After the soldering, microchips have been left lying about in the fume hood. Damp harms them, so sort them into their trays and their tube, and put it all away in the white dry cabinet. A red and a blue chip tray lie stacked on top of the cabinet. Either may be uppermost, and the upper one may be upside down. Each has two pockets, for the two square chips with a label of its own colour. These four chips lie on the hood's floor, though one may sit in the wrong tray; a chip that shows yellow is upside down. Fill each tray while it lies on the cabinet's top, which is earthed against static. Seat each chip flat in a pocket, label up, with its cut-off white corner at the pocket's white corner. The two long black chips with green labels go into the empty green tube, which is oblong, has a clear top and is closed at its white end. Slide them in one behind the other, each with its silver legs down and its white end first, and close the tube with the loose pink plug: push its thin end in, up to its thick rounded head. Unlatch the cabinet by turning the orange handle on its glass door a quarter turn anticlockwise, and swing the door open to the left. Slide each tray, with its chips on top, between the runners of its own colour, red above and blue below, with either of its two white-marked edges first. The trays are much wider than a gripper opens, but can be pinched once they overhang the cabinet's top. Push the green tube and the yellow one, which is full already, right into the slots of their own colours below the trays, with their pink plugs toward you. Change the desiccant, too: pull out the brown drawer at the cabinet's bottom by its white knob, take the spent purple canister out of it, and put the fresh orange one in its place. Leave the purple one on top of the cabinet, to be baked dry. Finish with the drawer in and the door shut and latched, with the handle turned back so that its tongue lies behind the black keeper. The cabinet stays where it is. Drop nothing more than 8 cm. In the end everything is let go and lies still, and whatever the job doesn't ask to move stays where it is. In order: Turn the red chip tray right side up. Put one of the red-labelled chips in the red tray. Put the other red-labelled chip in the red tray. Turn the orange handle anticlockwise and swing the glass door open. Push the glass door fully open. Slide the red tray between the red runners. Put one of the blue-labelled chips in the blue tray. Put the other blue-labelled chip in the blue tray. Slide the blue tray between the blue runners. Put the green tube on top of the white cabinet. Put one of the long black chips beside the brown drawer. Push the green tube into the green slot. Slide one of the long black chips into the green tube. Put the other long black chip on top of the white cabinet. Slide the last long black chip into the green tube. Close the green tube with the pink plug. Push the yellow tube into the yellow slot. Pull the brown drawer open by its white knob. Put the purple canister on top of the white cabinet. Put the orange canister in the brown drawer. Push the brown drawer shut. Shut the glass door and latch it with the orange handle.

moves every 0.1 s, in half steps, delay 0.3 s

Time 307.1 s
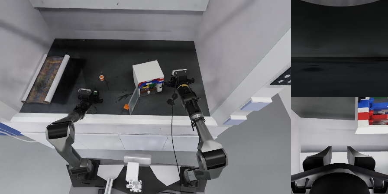C559 R544674392486538592401500485031 L416730397515543589401500517037

L500496500
L500496502
hold
hold
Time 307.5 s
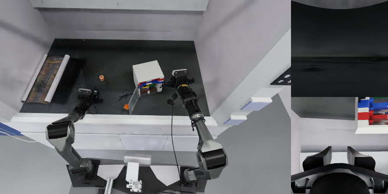C559 R544674392486538592401500485031 L416730397515543589401500517037

L498498500500500500462
L498498500500500500462
L500498500500500500478
L502498500498500500483
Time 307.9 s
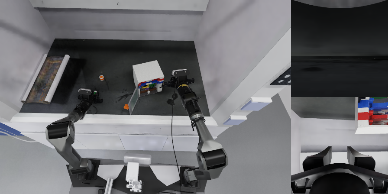C559 R544674392486538592401500485031 L416729397515542589401500517022

L502498500500500500483
L500498500500500500483
L500498500
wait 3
L500492500
L498484502
L508464505498502504490
L521444509498504506490
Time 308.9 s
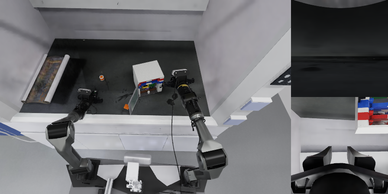C559 R544674392486538592401500485031 L416729397515543589401500516018

L547422519499508514490
L572414525499510520490
L586410530500510524490
L590410532502508524490
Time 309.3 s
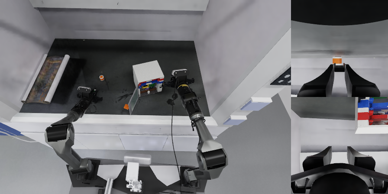C559 R544674392486538592401500485031 L418722399515544588402497518018

L590410532503504522490
L590412530505500520490
L590412526505498514490
L590414524507494512490
